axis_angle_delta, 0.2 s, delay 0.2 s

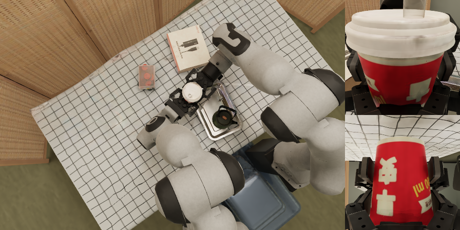R 478 -13 139, -21 94 -28, -98 -21 1, 71. L 483 -30 102, 22 -94 -25, -97 -22 0, 61. Camera 318 198 1198, 12 -9 -99, -55 -83 0

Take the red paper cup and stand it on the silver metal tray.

right position: 0.0 0.0 0.8; rotation: 0.52 -0.50 0.69 0.6
left position: -0.1 -0.1 0.0; rotation: 0.09 0.49 -0.87 0.2; gripper: 6.1
